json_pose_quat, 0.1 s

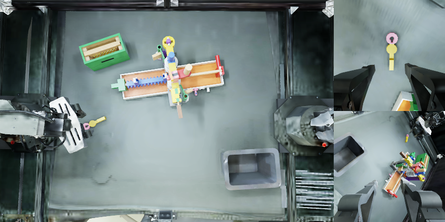R -7 -294 336, -1 68 -73, 57 61 56, 40. L -3 251 74, 0 -3 -100, 90 43 -1, 47. Camera -5 -7 717, 7 1 -100, 1 -100 0
{"right": {"position": [-0.007, -0.294, 0.336], "rotation": [0.112, -0.275, -0.889, -0.348], "gripper": 0.040}, "left": {"position": [-0.003, 0.251, 0.074], "rotation": [0.009, 0.536, 0.844, -0.012], "gripper": 0.047}}

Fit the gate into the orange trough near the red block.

{"right": {"gripper": 0.041}, "left": {"position": [-0.002, 0.256, 0.063], "rotation": [0.000, 0.535, 0.845, 0.001]}}
